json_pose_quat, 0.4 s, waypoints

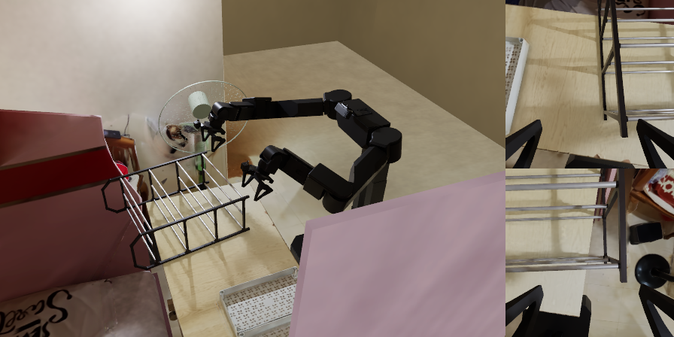R 762 -218 249, 38 6 -92, 14 -99 0, 99. L 707 182 250, 58 8 -81, 14 -99 0, 99. Base. Camera 1192 1518 1331, -29 -77 -56, -94 35 0
{"right": {"position": [0.762, -0.218, 0.249], "rotation": [0.016, -0.978, -0.071, -0.195], "gripper": 0.099}, "left": {"position": [0.707, 0.182, 0.250], "rotation": [0.023, -0.950, -0.068, -0.305], "gripper": 0.099}, "base": [0.000, 0.000, 0.000]}

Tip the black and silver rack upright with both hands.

{"right": {"rotation": [0.019, -0.978, -0.074, -0.195]}, "left": {"position": [0.707, 0.182, 0.251], "rotation": [0.022, -0.950, -0.068, -0.305]}, "base": [0.019, -0.004, 0.003]}
